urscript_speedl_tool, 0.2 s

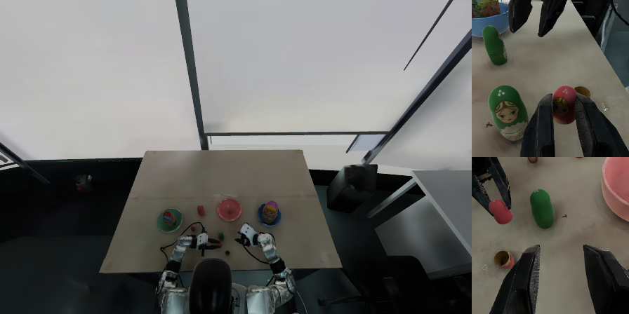R 30 994 324, -76 56 32, 44 9 89, 35. L -69 1013 289, 98 21 2, 2 -1 -100, 16. Camera 1077, 1 76 65, 100 -2 0

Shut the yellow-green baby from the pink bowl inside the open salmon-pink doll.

speedl(in_tool([0.092, 0.129, 0.053, -0.81, -0.42, 0.76]), a=5) # right
rq_move(162) # right
speedl(in_tool([0.002, 0.000, -0.002, 0.00, 0.00, 0.00]), a=5) # left
rq_move(251) # left
